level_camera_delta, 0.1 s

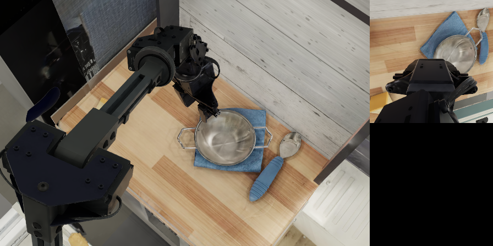R 20 702 310, 18 97 -15, 66 -23 -72, 36. Camera 764, 0 93 37, 100 0 0

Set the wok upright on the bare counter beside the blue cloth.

R507501498497503500500
